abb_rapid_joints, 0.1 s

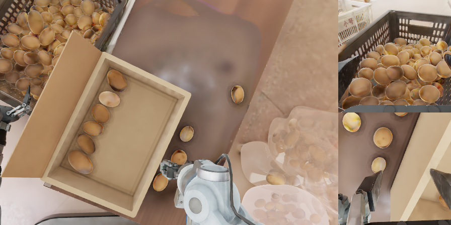R joints -71 -45 32 129 -6 39 -37, 314 -272 214, 8 7 -99, 6 100 7, 64. L joints 77 -78 -31 -114 -11 24 6, 543 207 103, 95 -16 -27, -16 -99 0, 101. Camera 437 -155 1000, 2 -12 -99, 0 -99 12
T_ROB_R: MoveAbsJ [-70.9,-44.8,32.5,128.8,-6.0,39.0,-37.4], vmax, fine, tool0;
T_ROB_R: g_MoveTo 63.9;
T_ROB_L: MoveAbsJ [77.3,-77.5,-31.2,-114.5,-10.6,24.3,5.6], vmax, fine, tool0;
T_ROB_L: g_MoveTo 101.4;

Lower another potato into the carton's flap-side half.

T_ROB_R: MoveAbsJ [-67.8,-42.4,26.1,129.9,-7.9,38.3,-38.2], vmax, fine, tool0;
T_ROB_R: g_MoveTo 65.0;
